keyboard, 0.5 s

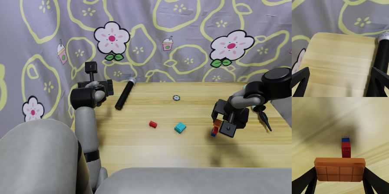R 307 484 320, 5 100 3, -86 3 51, 63. L -212 442 490, -11 55 83, 99 0 13, 89. Base. Camera 568, 0 72 69, 100 0 0

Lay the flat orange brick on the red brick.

R> f7 q1 x41
